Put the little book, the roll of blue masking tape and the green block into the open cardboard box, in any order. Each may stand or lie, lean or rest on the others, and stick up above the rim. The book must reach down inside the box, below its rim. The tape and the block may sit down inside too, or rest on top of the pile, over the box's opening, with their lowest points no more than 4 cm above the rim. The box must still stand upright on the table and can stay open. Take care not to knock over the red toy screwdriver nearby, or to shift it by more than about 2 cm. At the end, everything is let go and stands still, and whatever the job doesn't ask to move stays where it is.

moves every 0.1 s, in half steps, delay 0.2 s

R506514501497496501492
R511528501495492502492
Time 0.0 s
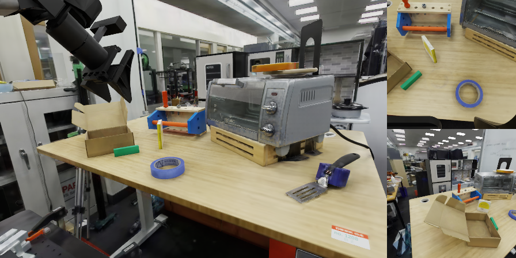C515 R454515386536567565587501451074

R519558503489484503490
R525588499483478507494
R522604498478476511500
R519620499475474514495
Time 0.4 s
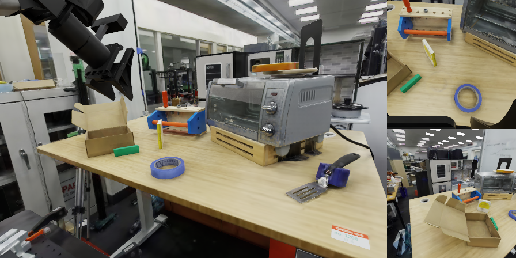C515 R457515387536565568588500453058

R518618500477470510491
R519618499477470510500
R518622496475470509494
R520622497477470510492
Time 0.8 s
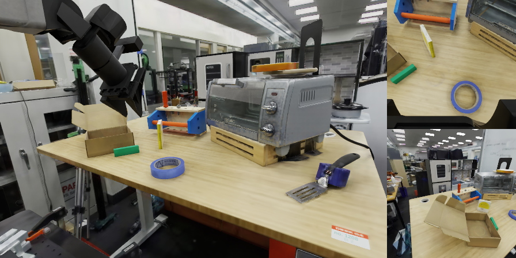C515 R462527388527571565593499463048

R518620496477470510500
R512612499481476510500
R505598503485482508500
R498586504486486509500
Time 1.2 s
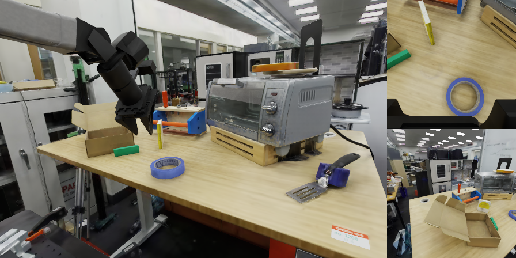C515 R467541389518577562597498475042

R496578500488490510500
R493574496488492510500
R488566492488494510500
R488562494488494510500
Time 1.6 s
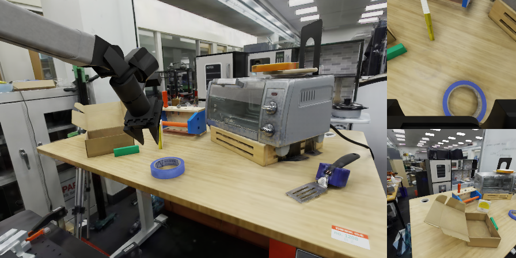C515 R469548392515578561598497481042

R487560495490496511500
R487562495490496511500
R485562494490496511500
R482562495490498511500
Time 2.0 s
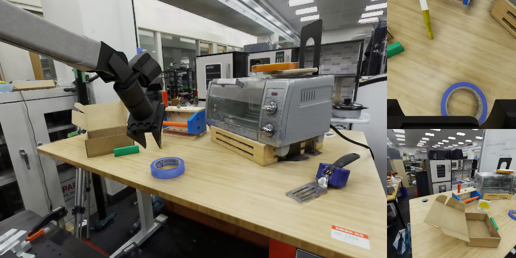C515 R470551393514578561598496482042

R481558493490498511500
R480554490487498511500
R480552487487498511500
R480548487488498510500
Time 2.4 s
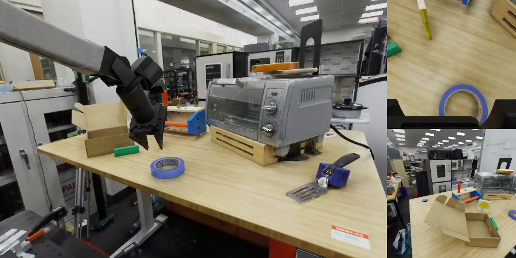C515 R471552394514578561598496482042

R480546487490498511500
R480544487490498511500
R483540489491498509500
R488526494495498506500
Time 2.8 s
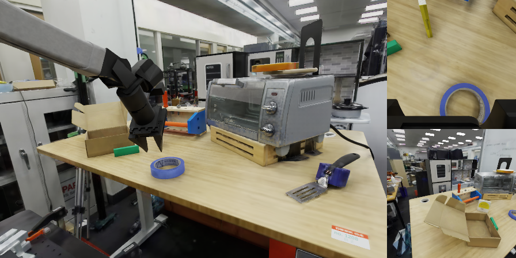C515 R470555394513579560598497482042

R493510496
hold
hold
hold
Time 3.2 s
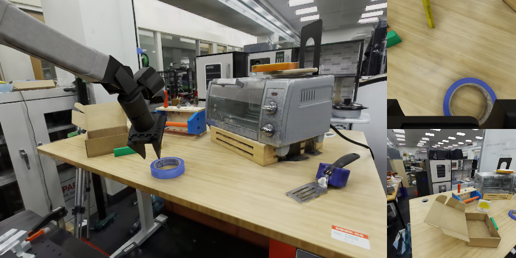C515 R469559393510581557599500483042

R498512508
R498524517
R498534521
R499538520
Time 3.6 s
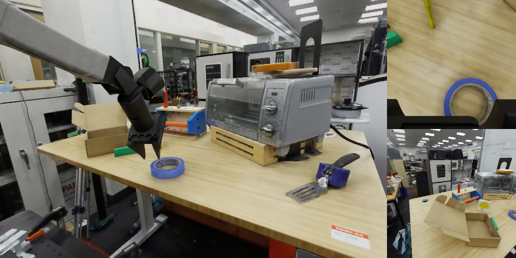C515 R468559394510581558599500484042

R501532516
R502524513
R503518511
R506516510498506499500
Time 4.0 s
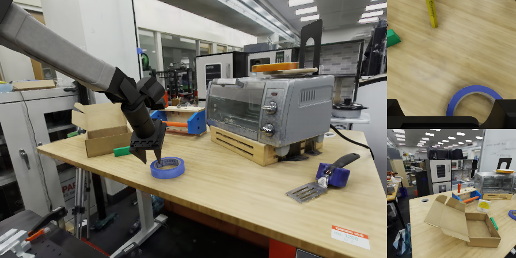C515 R468565397508581558599500486042

R507516508497506501500
R507516508498506499500
R511514510499506497500
R511506510499506497500
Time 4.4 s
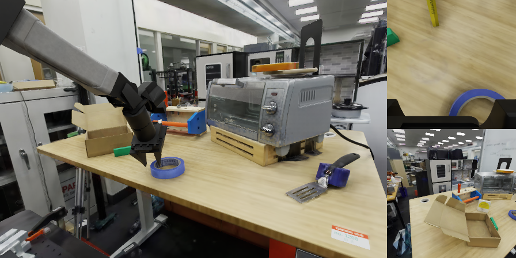C515 R467568398507581558599501486042

R508506502498506499500
R511502501499506497500
R511498501499506497500
R511498501499506497500
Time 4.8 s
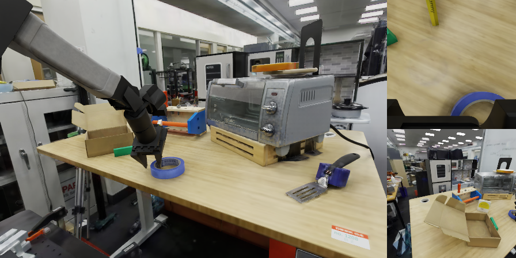C515 R467569399507581558599502486042

R511498501499506497500
R511498501499506497500
R508496502
R507496504
R504494505
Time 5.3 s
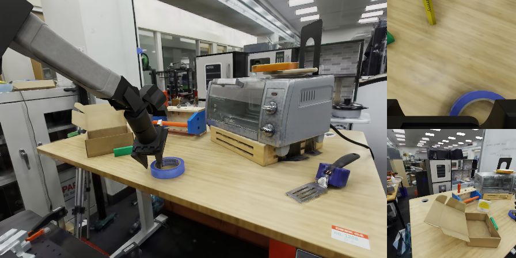C515 R468570399509582557599501484042

R504496505
R503494506
R502494505
R502494505
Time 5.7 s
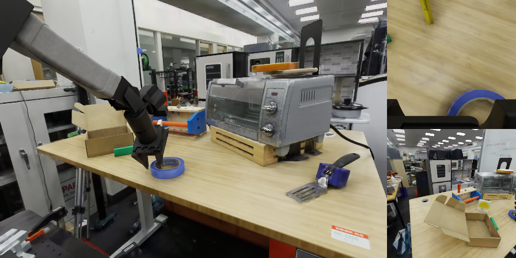C515 R468570399509582556598501482042

R502494505
R502494505501498498460
R503494504501498498460
R501498503501498498473
R498500499500498500487
R498500499500498500487
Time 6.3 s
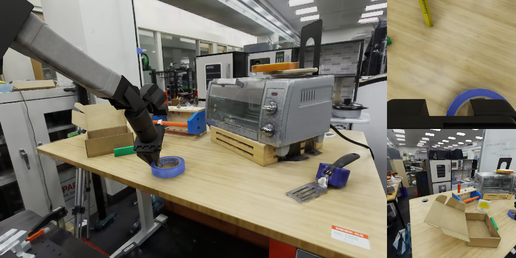C515 R468569400510582557598500482013

R500500500500498500487
R498484499
R498466499
R483434516503492499490
R468404535506486497490
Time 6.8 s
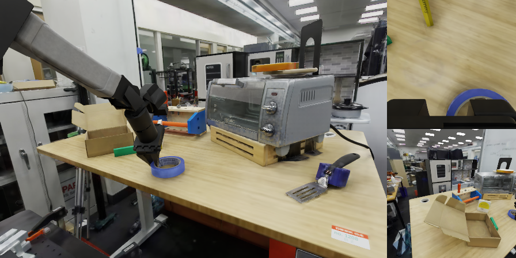C515 R468569399509582556598501482012

R442392560513476493490
R425388576517470493490
R426400570517472493490
R433412560516474495490
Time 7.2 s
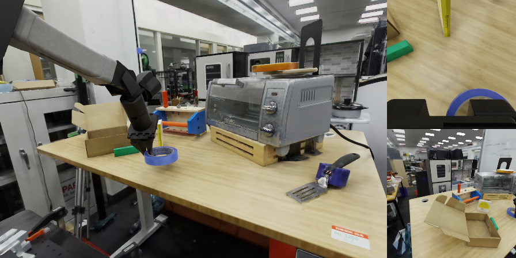C515 R461560405503583555600502491012

R440422550514476498490
R459442531512484499490
R457448534512482499490
R449454537507480499490
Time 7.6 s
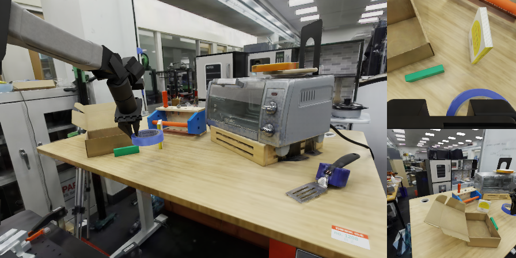C515 R450549415497580560600500505012

R439448547509476500490
R453464539508480502490
R452476536505480503490
R448480539501478503490
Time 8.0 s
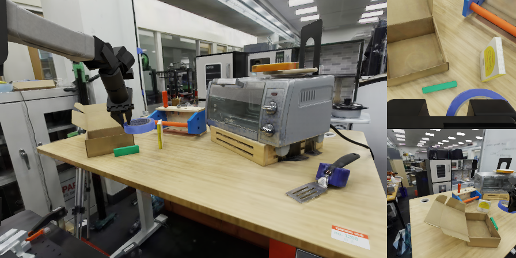C515 R442541422492577563599498514012

R438474549504474502490
R448478539505478503490
R448482539507478504490
R447488542504478505490
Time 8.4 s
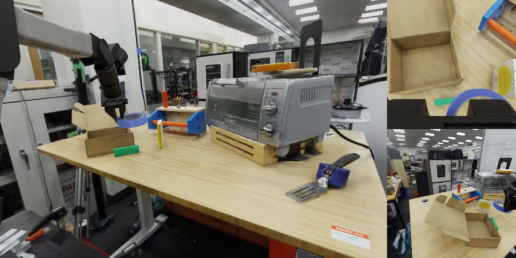C515 R434538429485577563597499525012

R437490553505474503490
R447494538503478504490
R446502535504478505490
R447508542504478505490
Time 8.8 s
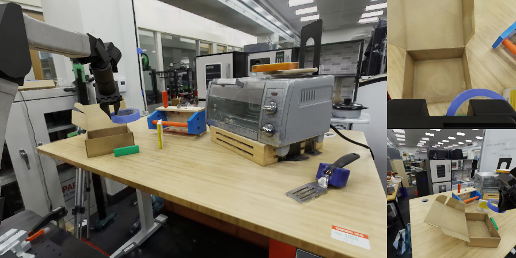C515 R425536437478575563594498535012

R439512552506476505490
R450512539504480505490
R455516531503480504490
R464512531504484505490
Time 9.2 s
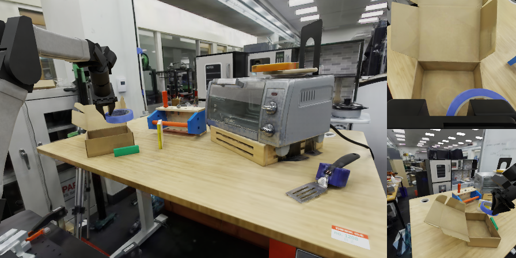C515 R417538444471573561590499544012

R466512532505484503490
R466516527504484505490
R469514525504486505490
R476508519504488505490
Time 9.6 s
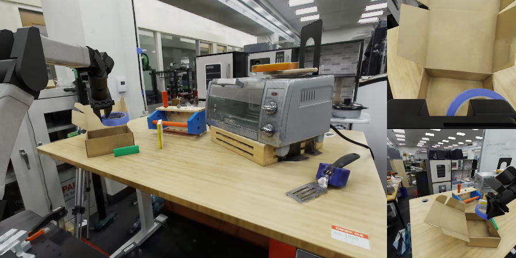C515 R411541449466573560587500550012

R484504514505492503490
R486504513505492503490
R486508511504492502490
R485516508501492503490
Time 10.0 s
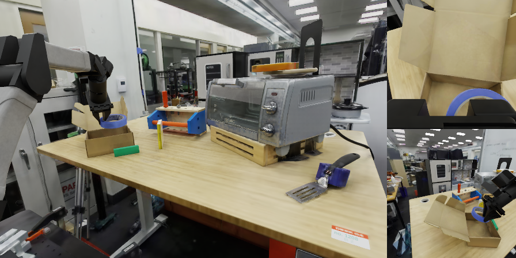C515 R408543452463571559585500553012

R486518509501494503490
R489514508501494503490
R492508503
R493506501
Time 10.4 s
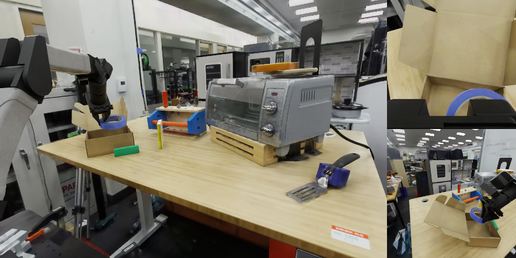C515 R407545453462571559584500555012

R493504501
R493502501
R493502501
R496504500
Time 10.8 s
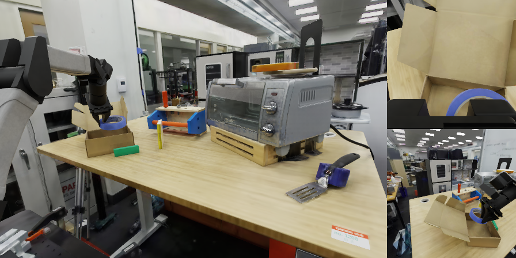C515 R407545453461571559584500555012

R497504501
hold
hold
hold
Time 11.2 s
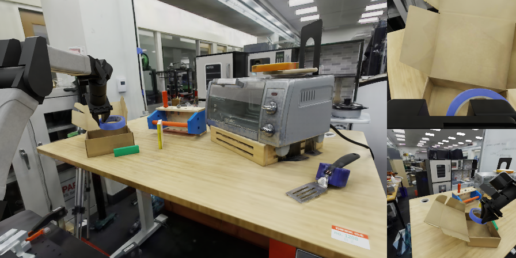C515 R406545453460570559583500556012

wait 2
R501518498496500498490
R500534496494500495490
R498564499488500492490
R498590499483502489490
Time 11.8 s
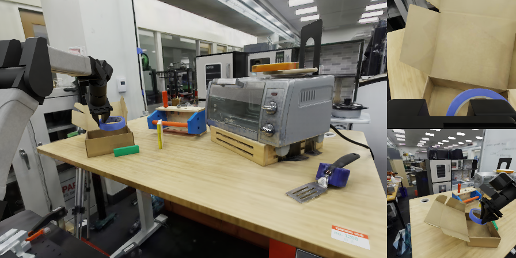C515 R406546454459570558582500557012

R501598498480504487490
R504594497481504485490
R506580501485504485490
R509556505489504486490
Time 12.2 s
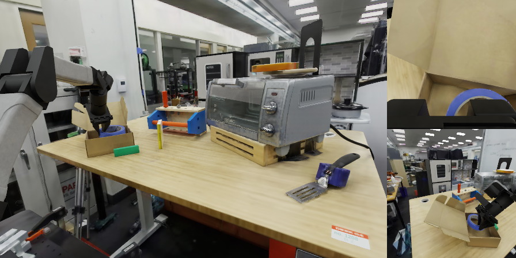C515 R404558454461575553581502558012

R510538507493504487490
R512512508498504490518
R513504505499504493518
R512502502499504493517
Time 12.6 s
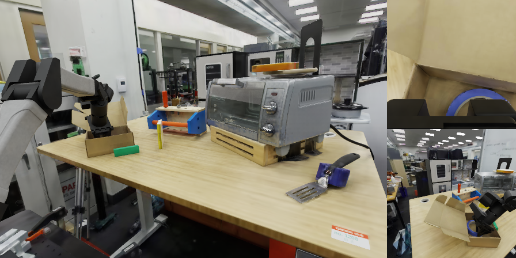C515 R403568454464580548581502558013

R511502501498504495500
R511502501498504495500
R511502501498504495500
R507502499
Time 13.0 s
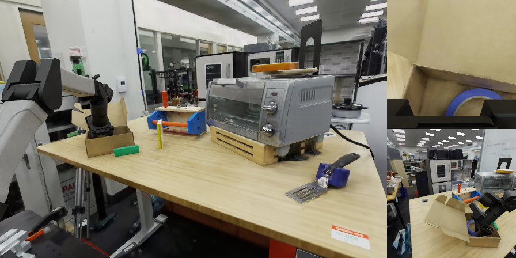C515 R403568455465580548582501558031

R506484497
R505466496
R503424499507502504500
R503390504514502507500
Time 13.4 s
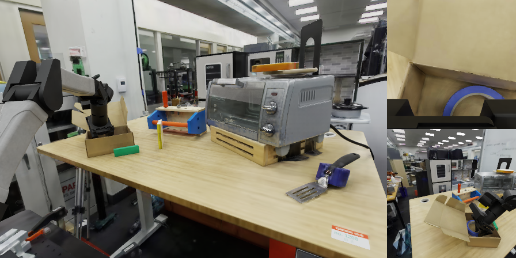C515 R404567454467582547582501557031

R510378489513516509500
R514362482516530513500
R522366471515544515500
R530378459512554515500
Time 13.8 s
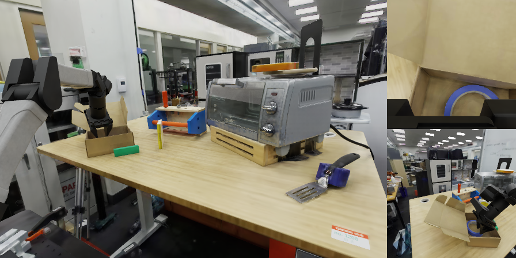C515 R404559453467581548584501555031

R538406452511558514500
R543434448505560516500
R542452445503560515500
R542458445503562515500
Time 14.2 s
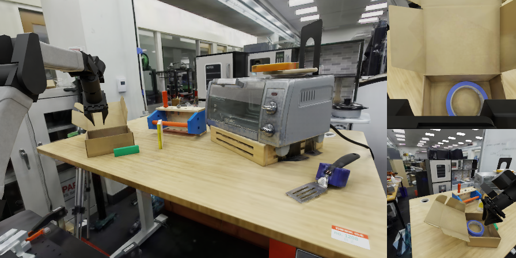C515 R406543450475575561593502536031

R540462444506562514500
R540462444509562514500
R541470442511562514500
R541476442511562514500
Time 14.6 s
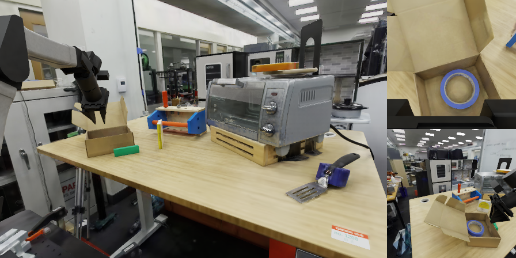C515 R411541443488574566599507510031

R541486442511562514506
R540492444511560513506
R539500446512560511508
R537504447512560511500
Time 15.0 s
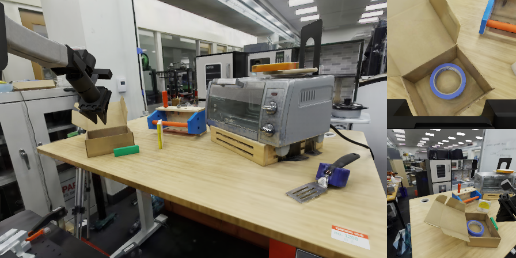C515 R415540437504571570598511483035

R532508451514562512507
R529512457515560510505
R525516461516560508508
R518518466516558508505
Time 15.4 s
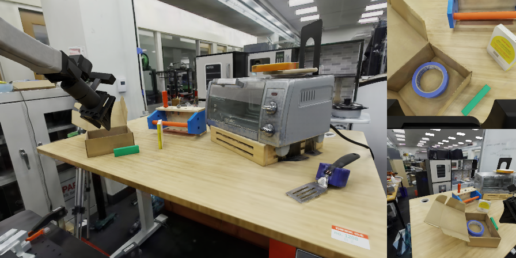C515 R421544431522568569589515457043

R515522472518558509500
R518522478519560507500
R523526487518554505500
R525530495516544504500
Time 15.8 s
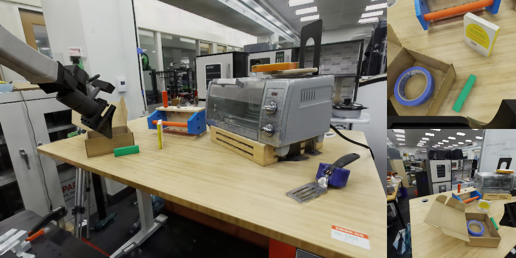C515 R423550428539566564575519436050

R524542497509534505500
R521550490503528504500
R514540489500518504500
R514528491503512504500
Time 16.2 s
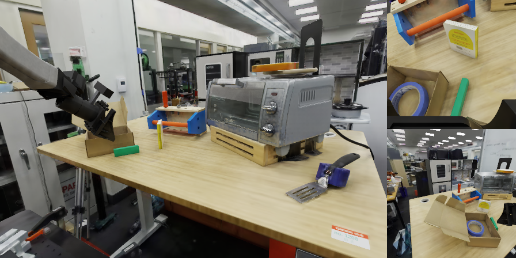C515 R426552429551561561560525424050

R512522495503508504500
R513526493501506503500
R513532493496504503500
R516532495
